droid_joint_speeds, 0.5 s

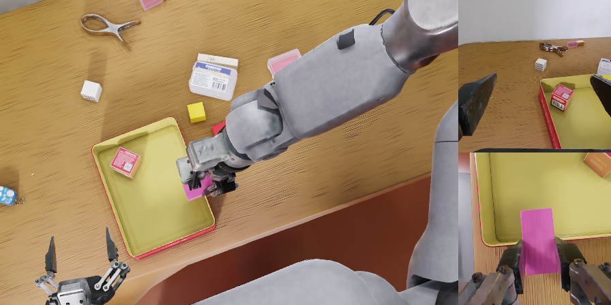R joints -138 -64 68 112 76 -22 -4, 326 -10 98, -1 34 -94, 100 3 0, 29. L joints 127 -74 -34 -135 -10 -9 2, 295 208 223, 95 -17 -26, -17 -99 1, 88. Camera 98 20 1299, 22 -8 -97, -34 -94 0

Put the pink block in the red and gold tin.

[-0.13, -0.38, 0.03, -0.26, -0.11, 0.10, -0.15, 1.00, 0.00, 0.00, 0.00, 0.00, 0.00, 0.00, 0.00, 0.00]
